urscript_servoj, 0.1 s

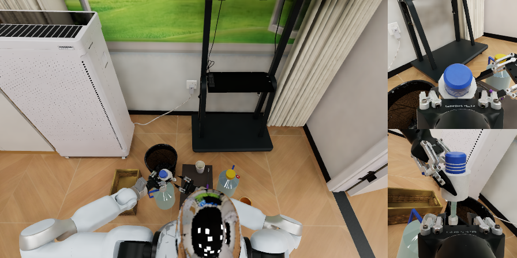R joints -39 55 -42 104 14 -16 5, 431 134 382, 54 75 -39, 83 -40 38, 45. L joints 57 -9 19 -117 -54 -2 -2, 446 191 421, 69 -54 -48, -66 -75 -11, 67. Camera -104 36 1549, 63 0 -78, 4 -100 2
servoj([-0.6814, 0.9668, -0.7384, 1.8217, 0.2500, -0.2866, 0.0892]) # right
rq_move(143) # right
servoj([0.9969, -0.1653, 0.3307, -2.0442, -0.9340, -0.0344, -0.0431]) # left
rq_move(86) # left

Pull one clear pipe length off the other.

servoj([-0.6817, 0.9706, -0.7389, 1.8176, 0.2492, -0.2822, 0.0894]) # right
rq_move(146) # right
servoj([0.9970, -0.1651, 0.3305, -2.0457, -0.9308, -0.0426, -0.0413]) # left
rq_move(120) # left
